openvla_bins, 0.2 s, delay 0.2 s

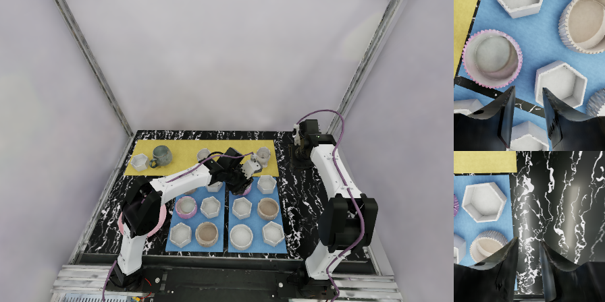R 282 70 854, 3 24 97, 100 0 -3, 24. L 61 159 891, 59 34 73, 39 68 -62, 30. Camera 885, -2 -65 -76

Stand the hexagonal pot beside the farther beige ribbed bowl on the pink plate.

128 128 128 128 128 128 73 128 128 128 127 127 128 94
